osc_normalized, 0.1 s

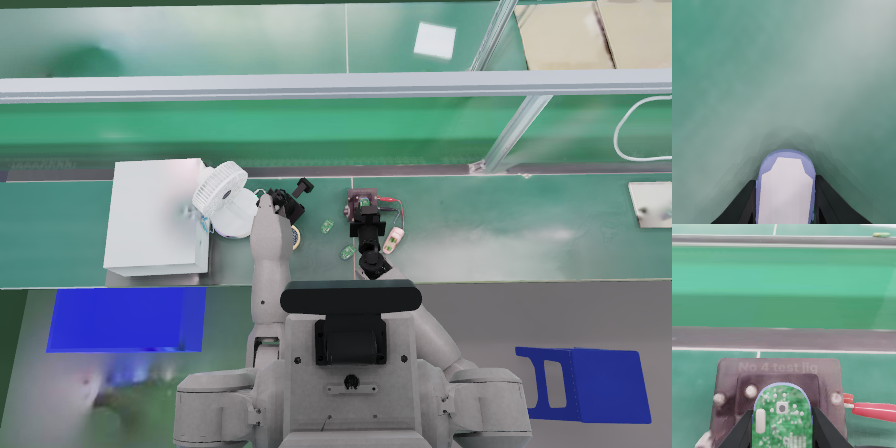R 525 -61 92, 95 5 -32, 4 -100 -2, 29. L 540 159 15, 23 -19 -95, -69 -72 -3, 30. Camera 65 18 1337, 31 1 -95, 0 -100 -1

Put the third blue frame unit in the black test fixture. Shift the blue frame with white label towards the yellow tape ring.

[-0.001, -0.001, -0.003, -0.002, 0.000, -0.002, 0.59, 0.000, 0.000, 0.000, 0.000, 0.000, 0.000, 0.57]
